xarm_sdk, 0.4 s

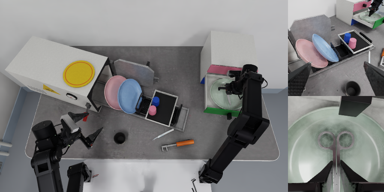R 430 -465 112, 24 0 -97, -1 -100 0, 11. L 201 213 292, 64 -65 -41, -71 -70 0, 85. Camera -3 3 982, 42 0 -91, 0 -100 0
right.set_servo_cartesian([429.7, -465.3, 112.4, 179.9, -14.0, -0.5])
right.set_gripper_position(104)
left.set_servo_cartesian([200.5, 212.5, 292.3, -179.5, -66.0, -45.9])
left.set_gripper_position(825)

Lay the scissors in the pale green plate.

right.set_servo_cartesian([433.2, -463.7, 100.5, 180.7, -15.0, -0.3])
right.set_gripper_position(0)
left.set_servo_cartesian([200.6, 212.5, 292.2, -179.3, -66.0, -45.9])
left.set_gripper_position(831)
